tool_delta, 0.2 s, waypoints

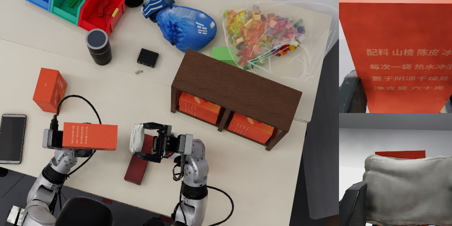R -67 1035 252, -77 -63 1, 12 -12 99, 56. L -183 1072 261, 48 -87 -15, -4 15 -99, 49. Camera 1392, 0 96 29, 100 0 0

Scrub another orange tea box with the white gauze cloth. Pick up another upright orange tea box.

R497502507500506501461 L497497506501506498457
